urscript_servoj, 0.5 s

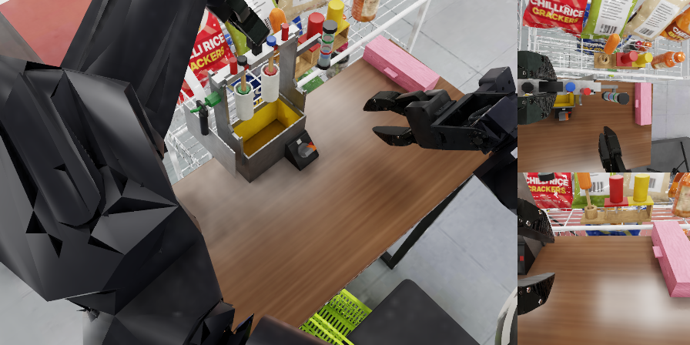R joints -4 -37 53 -130 -102 -61 -55, 416 -168 101, 71 0 -71, -71 -1 -71, 43. L joints -96 24 -85 -77 37 52 -65, 556 -4 310, 0 -47 -88, -100 -1 1, 14. Camera 178 310 774, 38 -31 -87, -65 -76 -1
servoj([-0.0624, -0.6482, 0.9294, -2.2660, -1.7760, -1.0636, -0.9600]) # right
rq_move(139) # right
servoj([-1.6842, 0.4120, -1.4774, -1.3401, 0.6398, 0.9067, -1.1313]) # left
rq_move(216) # left

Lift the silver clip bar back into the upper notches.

rq_move(137) # right
servoj([-1.6780, 0.4119, -1.4788, -1.3316, 0.6391, 0.8993, -1.1308]) # left
rq_move(255) # left
